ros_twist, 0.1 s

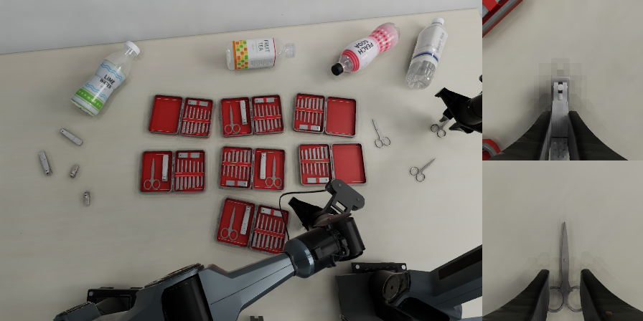R 375 -567 29, 11 -15 -98, -79 -62 1, 25. L 159 -178 25, 13 -10 -99, -71 -71 -2, 12. Camera 156 -4 702, 24 -1 -97, -9 -100 -1

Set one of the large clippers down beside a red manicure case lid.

right_twist: {linear: {x: 0.007, y: -0.011, z: -0.041}, angular: {x: 0.00, y: 0.00, z: 0.00}}
right_gripper: {position: 0.025}
left_twist: {linear: {x: -0.002, y: 0.004, z: -0.028}, angular: {x: 0.00, y: 0.00, z: 0.00}}
left_gripper: {position: 0.000}
